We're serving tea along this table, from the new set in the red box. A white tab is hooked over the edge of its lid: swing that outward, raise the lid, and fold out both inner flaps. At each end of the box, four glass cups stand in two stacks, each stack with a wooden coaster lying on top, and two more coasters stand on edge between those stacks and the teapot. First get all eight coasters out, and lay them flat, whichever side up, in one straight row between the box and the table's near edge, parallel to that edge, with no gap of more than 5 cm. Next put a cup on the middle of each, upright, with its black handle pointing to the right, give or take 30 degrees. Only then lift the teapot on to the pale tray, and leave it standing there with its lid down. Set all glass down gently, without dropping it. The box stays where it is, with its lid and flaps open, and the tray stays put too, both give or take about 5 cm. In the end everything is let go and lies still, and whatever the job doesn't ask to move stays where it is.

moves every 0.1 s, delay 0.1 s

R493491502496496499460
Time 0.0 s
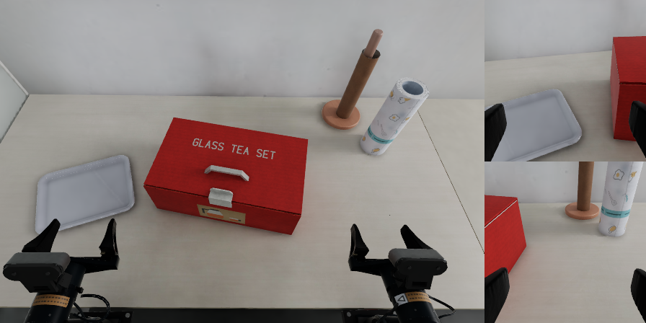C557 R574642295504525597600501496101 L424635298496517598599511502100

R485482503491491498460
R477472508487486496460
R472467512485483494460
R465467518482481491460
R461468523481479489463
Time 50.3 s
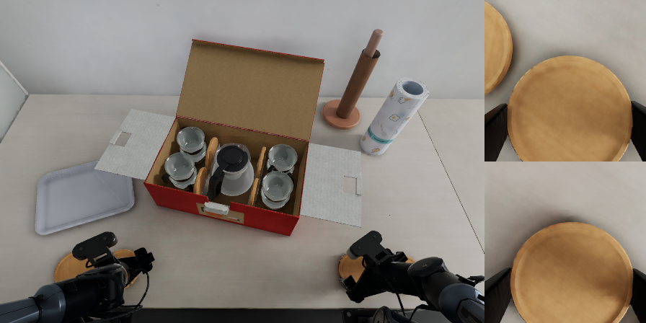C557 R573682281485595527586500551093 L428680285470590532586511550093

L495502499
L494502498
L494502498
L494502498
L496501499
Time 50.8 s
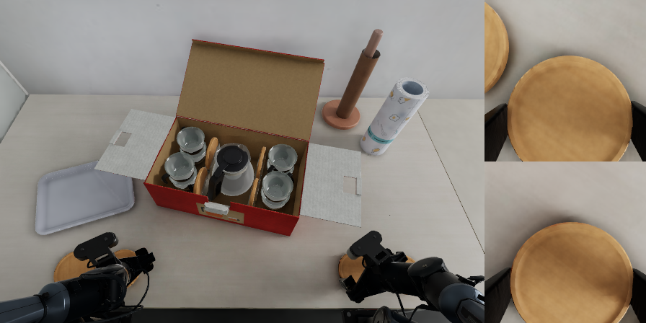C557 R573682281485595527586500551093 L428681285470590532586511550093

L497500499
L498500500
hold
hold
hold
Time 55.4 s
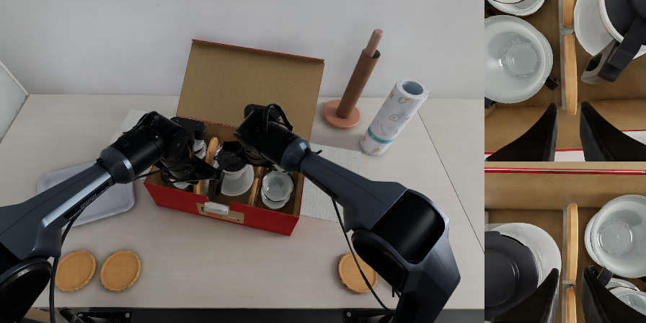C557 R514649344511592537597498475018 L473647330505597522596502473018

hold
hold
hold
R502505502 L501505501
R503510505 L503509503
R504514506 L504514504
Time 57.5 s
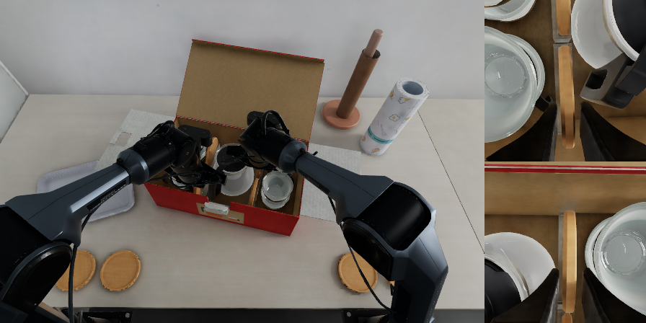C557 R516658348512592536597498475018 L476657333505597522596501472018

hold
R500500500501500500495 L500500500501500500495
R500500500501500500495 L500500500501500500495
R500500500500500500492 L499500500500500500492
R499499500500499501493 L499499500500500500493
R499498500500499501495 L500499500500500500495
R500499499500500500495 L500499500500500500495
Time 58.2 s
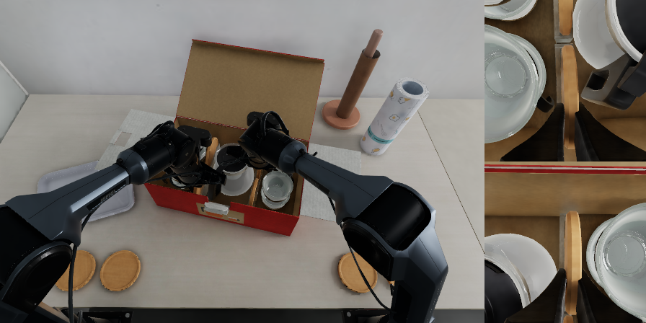C557 R516659348511592537597499475008 L475658333505597522596501473008

R502499499499500499495 L500499500500501500495
R502499499499500500495 L500499500500501500495
R501499499500500500505 L500499500500500500505
R501485499501500500500 L500486500
R501472499502500499500 L500473500
R500458498507500498500 L500460499502500500500
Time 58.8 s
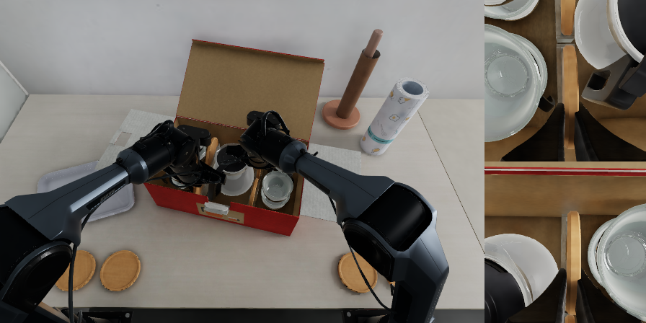C557 R516657348510592538597499475007 L475657333505597522596501474007

R500450497510500497500 L500452498504500499500
R500441496520500495500 L499443497510500497500
R499434495527501494500 L499437495515500496500
R499440483524498500500 L499435488517500494500
R499450470518494506500 L499435483516500492500
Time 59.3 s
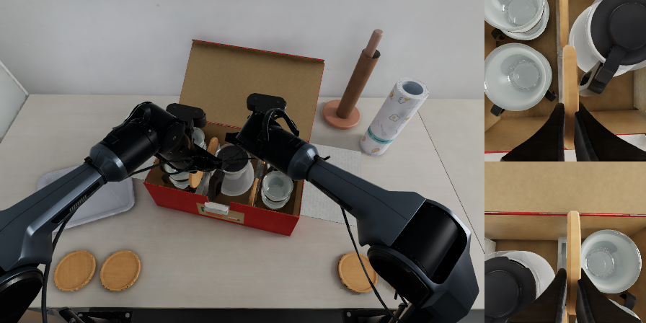C557 R516636346516581556597498475007 L475636333509594533596501473007

R502474449501488517500 L499458460502500486500
R502491436488483525500 L499480440488501481500
R500502426480479530500 L500499425480501477500
R499506421477477533500 L501507419478502474500
R499506421477477533500 L503510420480501473500
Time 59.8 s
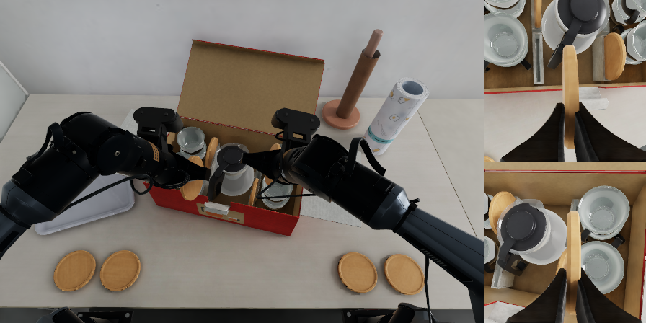C557 R520627322484585550597524490007 L474623313530591530594478474007

R498503421477477534500 L504512422481500473500
R498515428479482530500 L508529436477501480500
R498529433481486525500 L511546450472503486500
R498549449485496516500 L514561470478500491500
R499561463489503508500 L515568483486497493500
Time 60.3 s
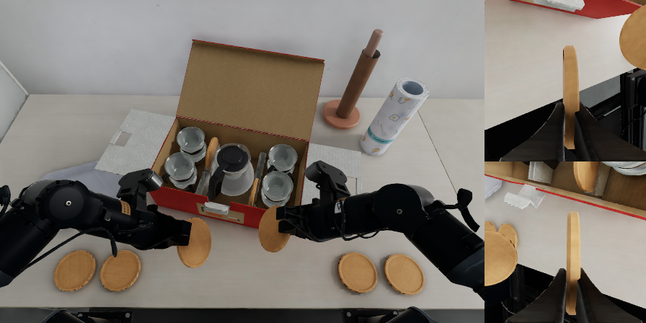C557 R522636291442580514581559498007 L475635286554584502583446487007

R500564477492508502500 L514567495493493494500
R500563485495510500500 L514563500496493495500
R499552494497507500500 L511550502498495496500
R499543499499505500500 L507539502500497497500
R498528503 L504525502
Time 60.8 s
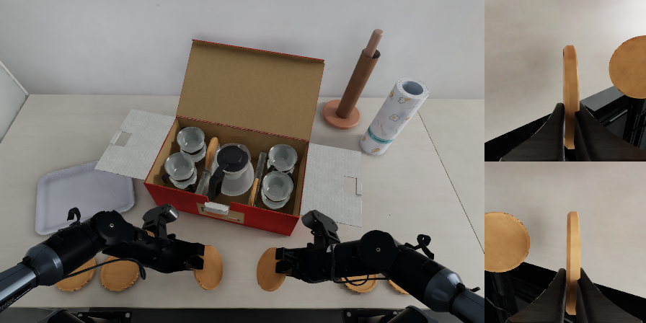C557 R523659280440579509578561485007 L479659282559581496581441499007

R499519504 L503516501
R499510504 L502508500
R499506502 L502504499
R499504501 L502503498
R500503500 L501503497
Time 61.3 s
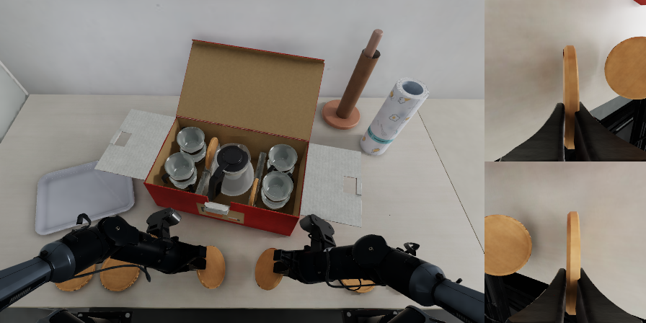C557 R522666281439579511577562484007 L480666284560580499580440498007

R500503500 L501502497
R500503500 L501502497
R500503500 L501502498
hold
hold
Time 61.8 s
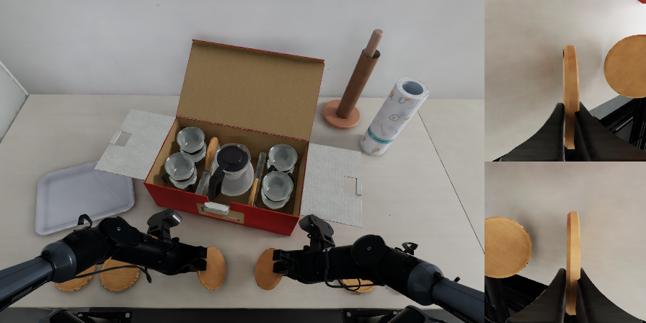C557 R522666281440579511577561484007 L480666283560580498580440499007

hold
hold
R500500500500500500537 L500500500500500500537
R500500500500500500537 L500500500500500500537
R500500500500500500525 L500500500500500500525
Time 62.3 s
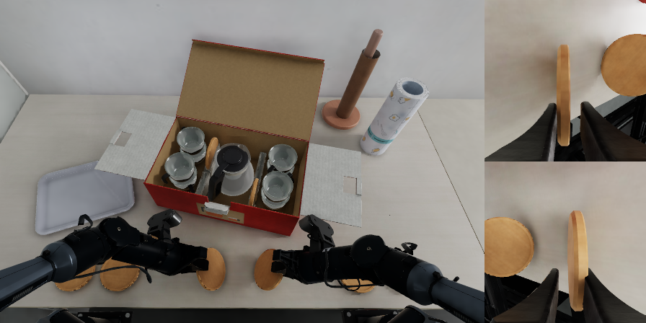C557 R522667281440579511577561483028 L480666283560580498580440499029

R500500500500500500506 L500500500500500500506
hold
hold
hold
R501508500 L499508500
R502516500 L498516500
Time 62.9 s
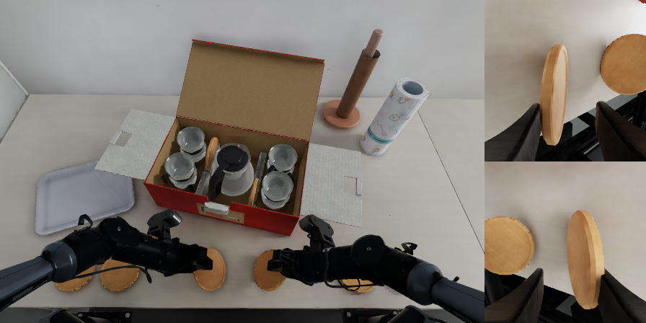C557 R522667281440579511577561483043 L480667283560580498580440499044

R504520500 L496520500
R504520500 L495520502
R505518501 L495518503
R505517502 L495517503
R503510502 L496511502
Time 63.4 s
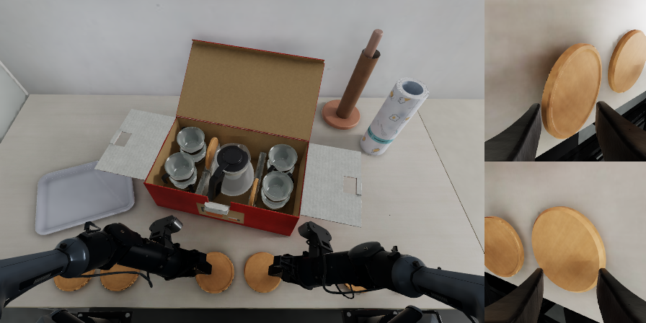C557 R524675280440580511578560484043 L479674282560580497580440499044

R501504502 L497505502
L498501502
R499498499
R498498499
R498498499
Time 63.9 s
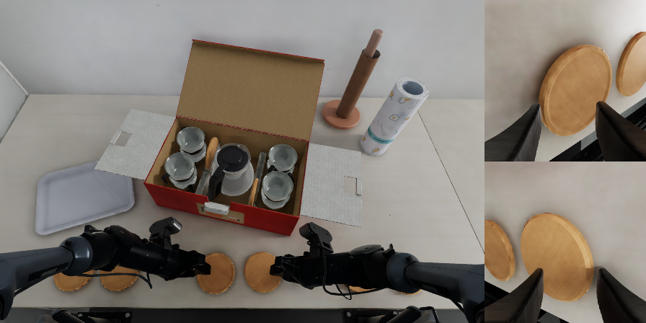C557 R525678281441580512578560484043 L478676282560580497580440498044

R498498499
R498498499
hold
hold
hold
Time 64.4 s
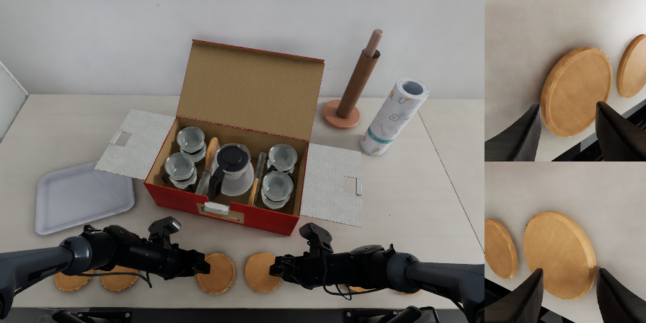C557 R524677281440579511578561484043 L478676283560580498580440499044

hold
R500487500 L501484499
R500474500 L500469499
R500458501498498499500 L501449503503503499500
R500448504497494498500 L502436506507507497500
R500441505494489496474 L501428512512511496474
R500438504491485494474 L500426516515514495474
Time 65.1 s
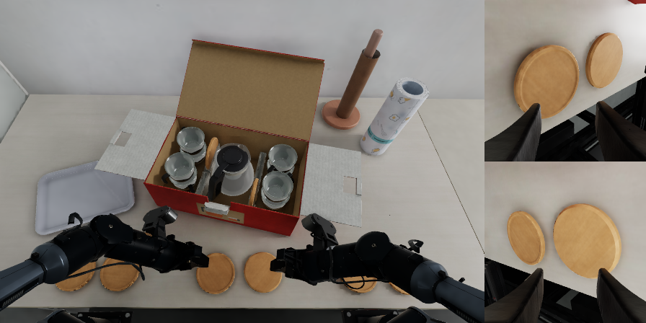C557 R523663281439579507577561485037 L478661285562578499578438493038

R497439513493485492487 L500435531516513498486
R493441521496486491500 L501445545517512501500
R486458537502491489500 L501465560515508506500
R480474548506494487500 L501482569513504510500
R475489557511499486500 L501493574511501511500
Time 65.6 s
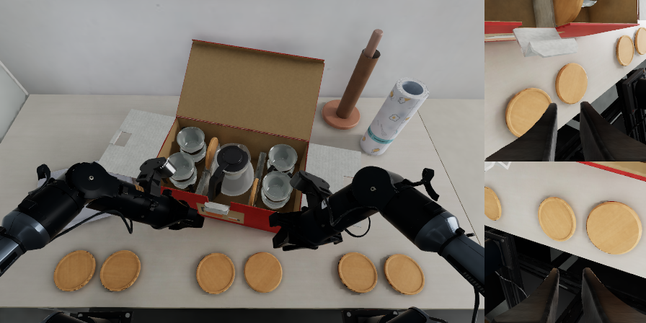C557 R521641288446584490584554495019 L480639299564577504574440469018

R473496562515502485500 L500496577511500512500
R474502561519507483500 L501496578511499512500
R475505560523511480500 L501495580511498512500
R481511547523516478500 L501500578511495516500
R488514535523521477500 L501505575511493521500
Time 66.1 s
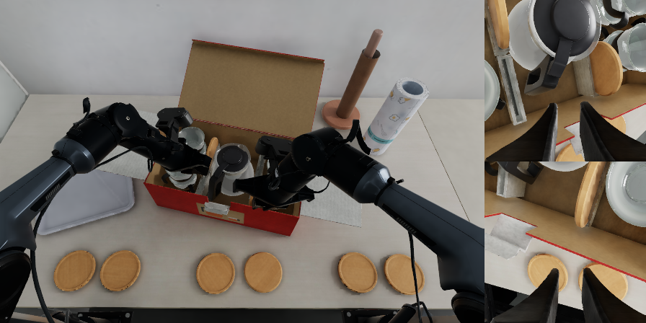C557 R511641310473596508596527499019 L480639334549586515583460460018

R493514524520521479500 L501513556508489526500
R494511519518519482500 L500517539506487528500
R494506514514514488500 L499515522504487523500
R496503510511511491500 L498510514503489518500
R497500507507506495500 L499502508503493510500
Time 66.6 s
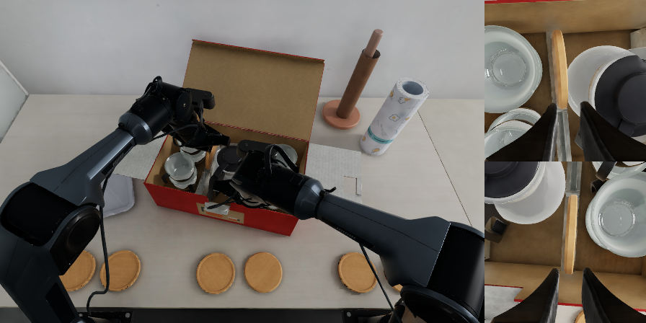C557 R509648317505595531598502480019 L480647352517595525594492468018

R496497506505502498500 L500496505503496504500
R496496505503500500500 L502493504503498501500
R495496504503499501500 L503492503
R495496504503499501500 L503492503
R495496504 L504492502
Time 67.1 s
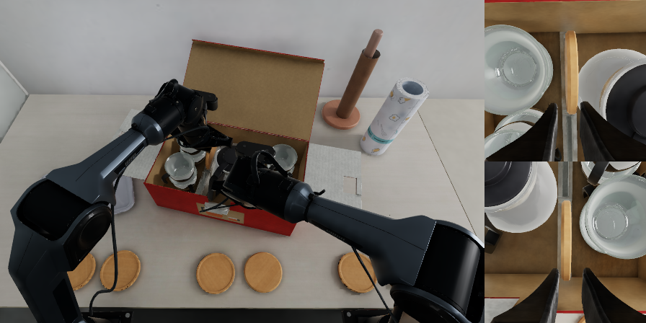C557 R509649318512593534597497474019 L479649353507596527596501473018

R495496503 L503493502
R496497502 L502495501
R497499501 L500497501
hold
hold
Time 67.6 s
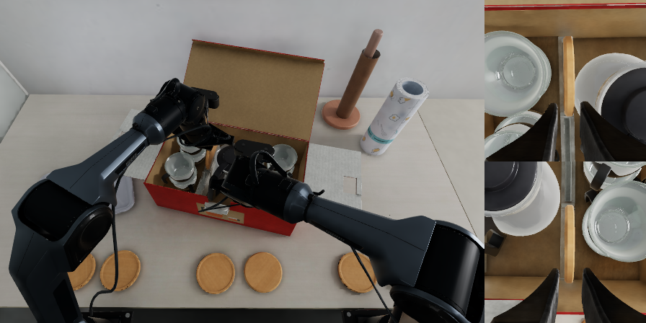C557 R508648319511593536597498475019 L480648354507596528596501474018

hold
R501508503 L502506503
R501517506 L504514506
R501522508 L504520508
R503524509 L505524510
R505522509 L504525509
R505520508 L503525508
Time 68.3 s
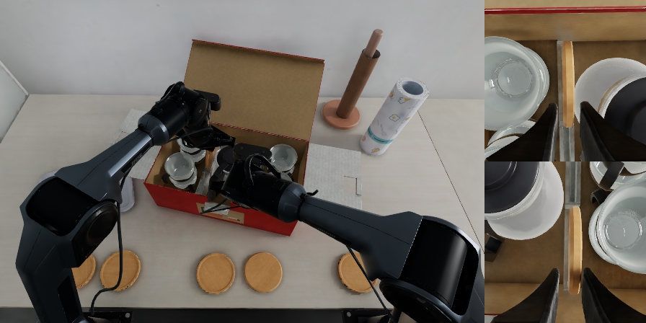C557 R508654321511592537597498475019 L481652356507596528596501474018

R504514505 L502518506
R504508503 L501512504
R503504501 L500507502
R504503501 L499505502
R504503500 L499506502
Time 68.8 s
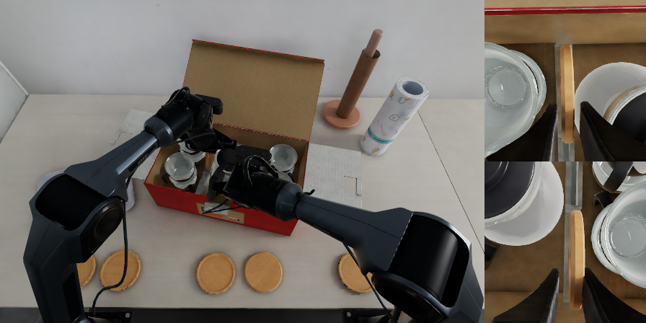C557 R508658323511592537597499475019 L482656357507596528596501473018

R504503500 L500506502
R503503500 L500505501
R502501500 L499504501
hold
hold
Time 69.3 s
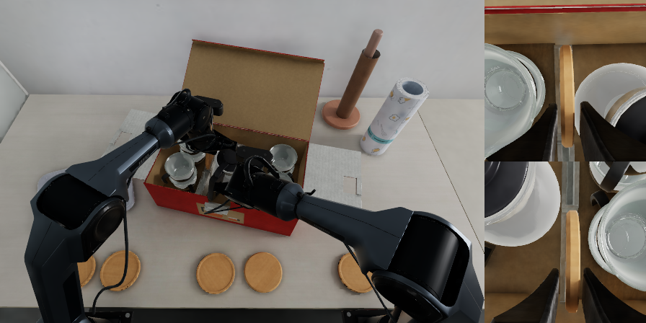C557 R509659323511593536597498475019 L482657357507596529596501473018

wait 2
R500499500500500500495 L500500500500500500495
R500499500500500500495 L500500500500500500495
R499500500500500500492 L500500500500500500492
R500500500500500500493 L500500500500500500493
R500499500500500500495 L500500500500500500495
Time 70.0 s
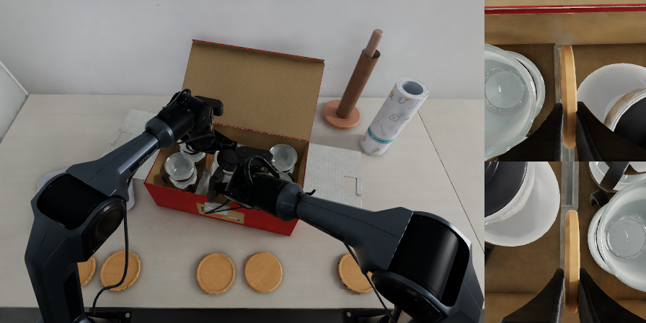C557 R509659323511593536597498475009 L482658357507596529596501473009

R500500500500500500495 L501500499500501500495
R500500500500500500495 L501500499500501500495
R500500500500500500495 L500500500500500500495
R500486500501500500505 L500487499501500499505
R500473499503500499500 L500475499503500499500
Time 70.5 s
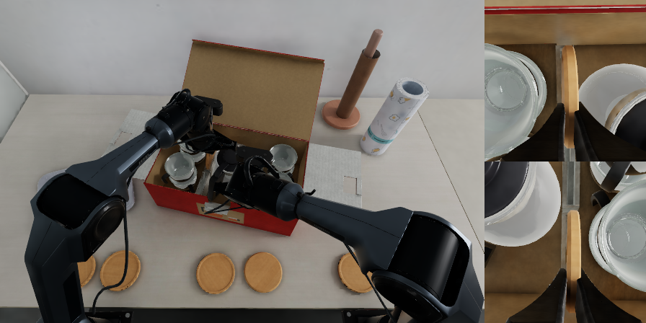C557 R509659323511592536597498475007 L482658358507596529596501474007

R499462499508500498500 L500462498505500498500
R499455497511500497500 L500449498507500498500
R499452495521500496500 L500437498511501497500
R499450494529500494500 L499432496513501497500
R498448494535497497500 L497432488512500495500
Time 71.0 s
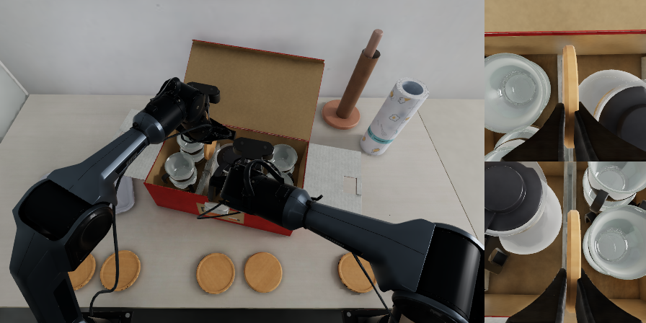C557 R509646322514587547597498475007 L482646358509593535597501474007

R500448494537494499500 L494434481510500494500
R512461485519495503500 L486456461500500492500
R524473477501498506500 L479477443490500490500
R537489468481498509500 L475495430485500487500
R543501462468496512500 L472502427484500486500
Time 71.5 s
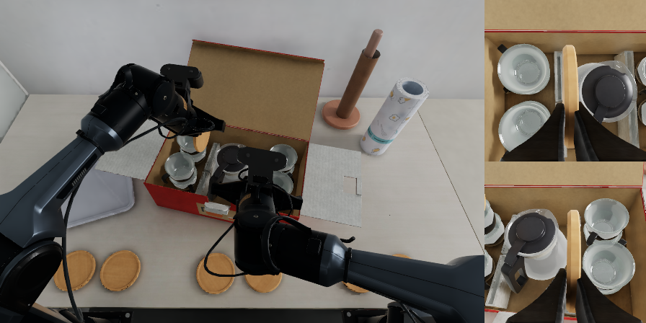C557 R510628318509565575598507482007 L478624348517589543596494473007

R544508458461493515500 L473502428487499485500
R540509456459489519500 L474500429490499484500
R536508455467487524500 L475499429494497484500
R533506455475487529500 L476500429497496484500
R533505457490493528500 L477507431499494486500
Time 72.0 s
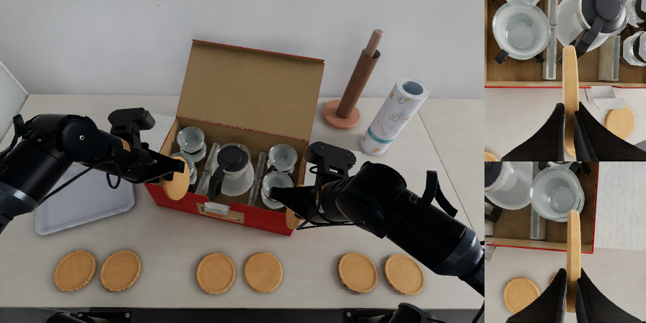C557 R533629300483593532595524479007 L464626316535589528593469481007

R532503460503499526500 L478515434500492487500
R531520464507504516500 L482533444495494490500
R529537468506505508500 L487547454491497493500
R521555475499502506500 L492558464485502493500
R516564481496499507500 L494562470482505492500
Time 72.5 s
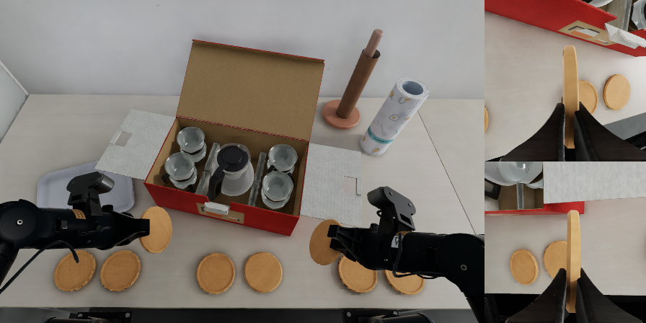C557 R548638285462586534585547476007 L454639293544586526589456494007

R509562486496495512500 L497557476481508488500
R506557489497493516500 L499553479481510485500
R500545493497489521500 L501541486486508486500
R496534497497486525500 L503532493492506489500
R497521502500490518500 L503520499498503493500
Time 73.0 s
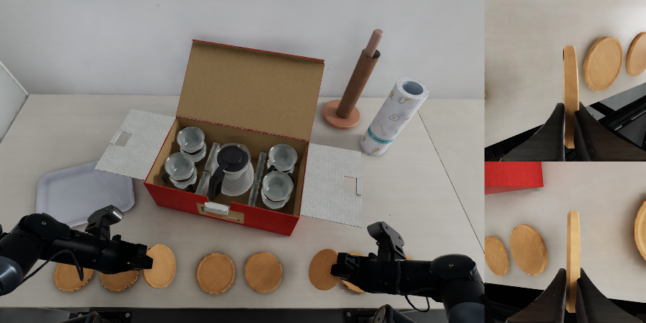C557 R553663278444580522575560474007 L451662283557582499582443500007

R499514505503496509500 L502512502500501496500
R499507504503499503500 L502505502
R498503503 L503501501
R498500502 L503499500
R498500501 L503498499
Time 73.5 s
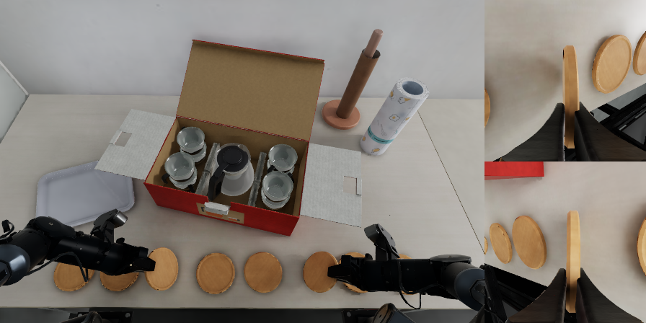C557 R553668279434573518570568479007 L451667283559580498580441499007

R498500501 L503498499
R498500501 L504498499
R498500501 L503498499
L503499499
L502499499
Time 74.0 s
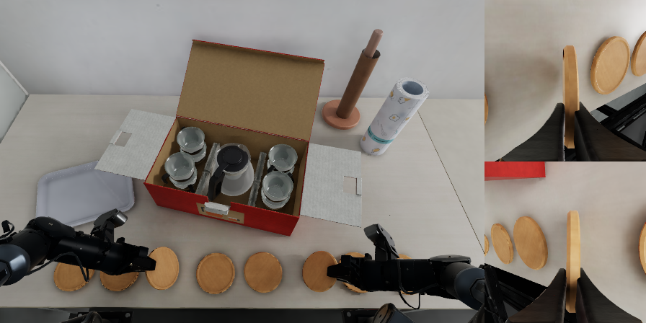C557 R553669279434572518569569479007 L451667284560580498580440499007

L502499498
L501499498
hold
hold
hold
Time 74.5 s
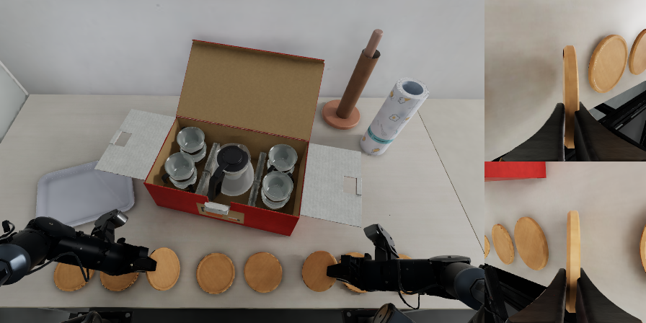C557 R553668279433572519569569479007 L452666283561579498579439500007

hold
R500499500500500500537 L500500500500500500537
R500499500500500500537 L500500500500500500537
R500500500500500500525 L500500500500500500525
R500500500500500500506 L500500500500500500506
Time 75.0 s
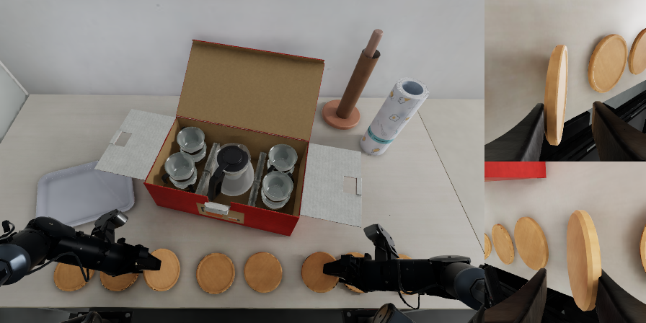C557 R553668279433572519569569479040 L452666283561579497579439500041

hold
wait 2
R498505501 L499508500
R496511501 L498516500
R499516501 L496521501
R502519500 L493522504
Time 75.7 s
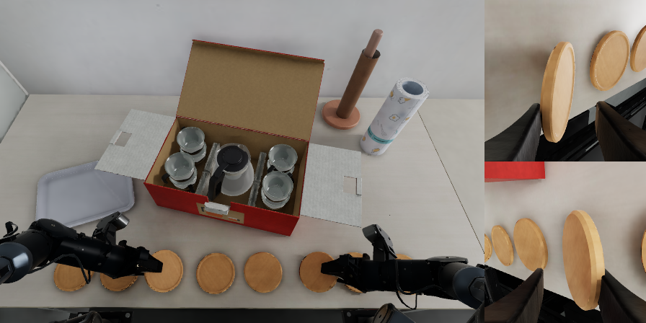C557 R552670279433572519568570479043 L452669282562578496578438500044

R505519500 L492522504
R506518500 L492521504
R505512500 L494515503
R503507500 L496508503
R501503499 L497504502
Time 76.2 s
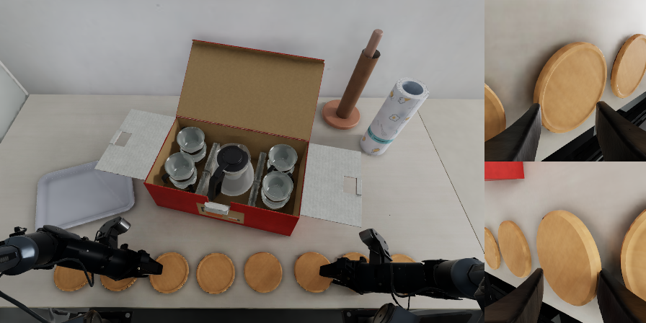C557 R553676280433572519569570479043 L450676283562578496578438500044

L498503502
L498503502
L498503501
L498502501
hold
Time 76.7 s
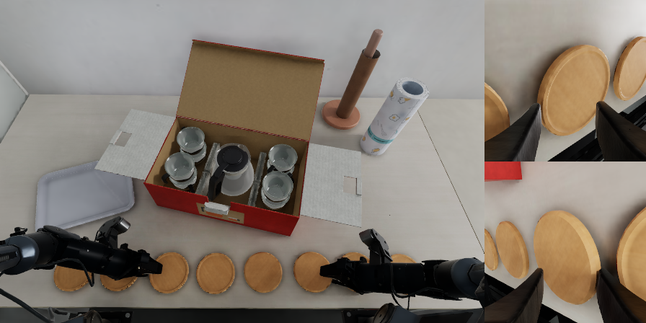C557 R554677280433572519569569480043 L450676283562579497579438500044

hold
hold
hold
R500500501498502496500
R501501501497504491500
R501502501496505487500
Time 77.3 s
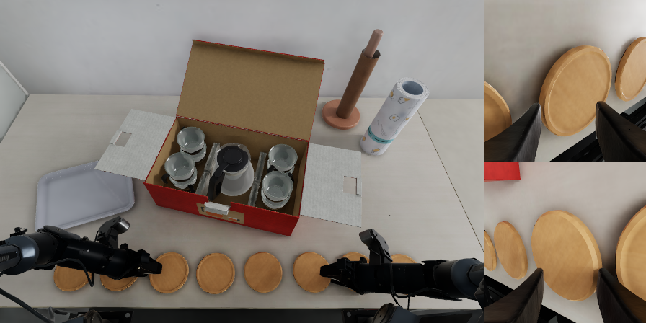C557 R554677280435574519571567479043 L450676283561579497579439500044

R502502501495507485500
R502502501495507486500
R503502502496507487500
R502501501497504492500
R502501501499502495500
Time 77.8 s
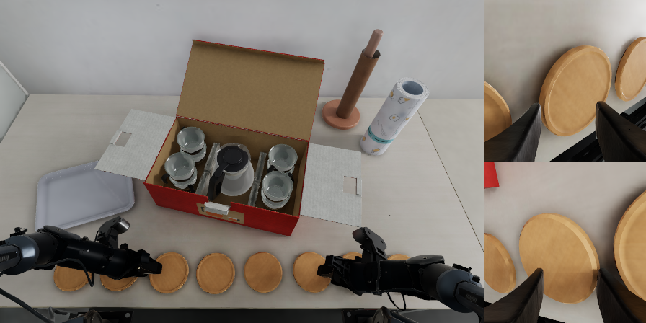C557 R553678279450585518579553468043 L450676283561579497579439500044

R502500501
R502500502
R502499502
R502499501
R502499501
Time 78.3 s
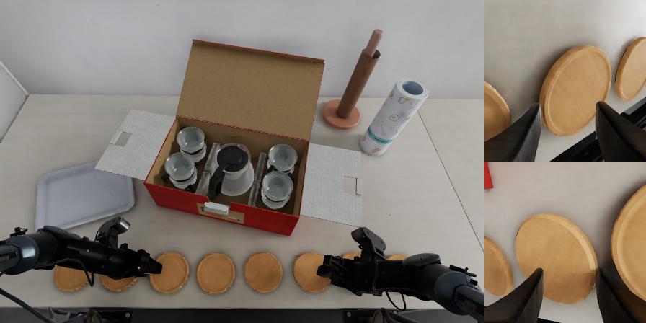C557 R553678279453586517580550467043 L450676283561579497579439500044

hold
hold
hold
hold
hold
R500483502 L500487501501501501518
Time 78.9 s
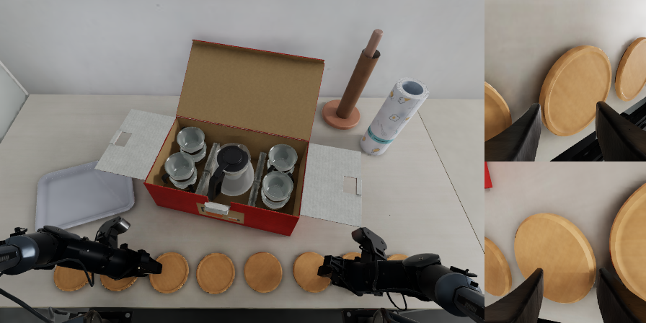C557 R554678279453587518580550467043 L450676283561579497579439500044

R500467502 L501473503501502501518
R495448504497496498518 L503454512503506505509
R489437504494491495518 L506442518504510508500
R484432512496488490509 L507435526511509513500
R481432518499487486500 L507433529517507517500
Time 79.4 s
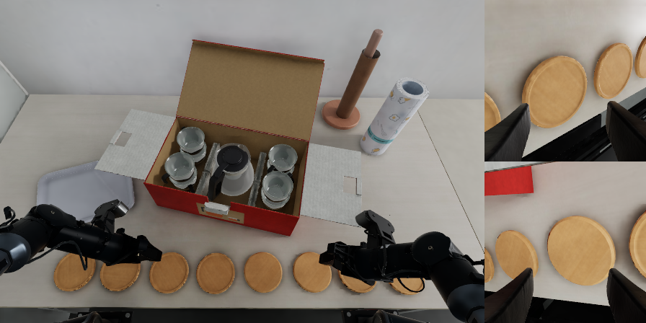C557 R552661283457589515585545474060 L450662289555583498583445491061

R473445532501487484500 L509443541518510517500
R467458543501487483500 L511454552515513516500
R461478553504490482500 L513472563514515516500
R459492560509492482500 L514485569514515516500
R460500561516496481500 L514492572517512517500
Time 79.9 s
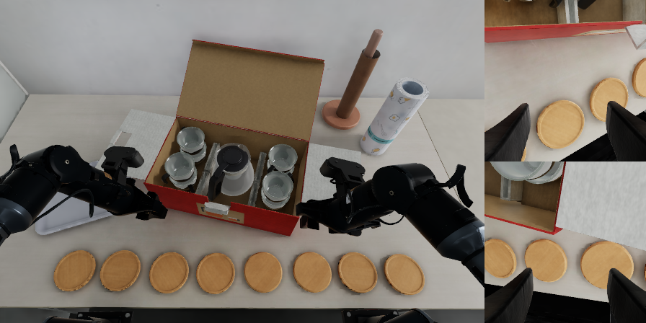C557 R539641299476596511597525494061 L455643310536593510589469465061

R460501562522497481500 L514492576522510516500
R470501549521500484500 L512491564521506513500
R479500537518501488500 L510490552518504510500
R490500521511502493500 L506492531511502506500
R495500512506501497500 L504493517507501503500
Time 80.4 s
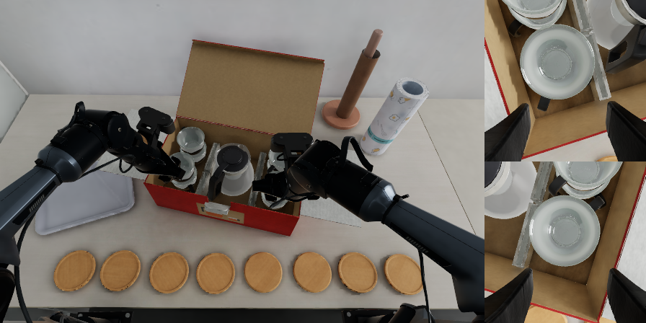C557 R527642319499594534600501502061 L459643334520594527586496450061

R498500506 L502494508504500501500
R498500504 L502494505503500500500
R498501503 L502494505503500499500
R498501503 L502494505503500499500
R498500502 L502495504
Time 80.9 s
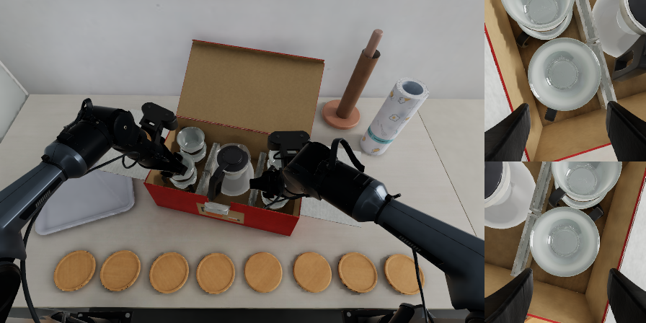C557 R526642320501593537600499501061 L460642337518594529586499449061

R499500502 L502496502
L501498501
hold
hold
hold
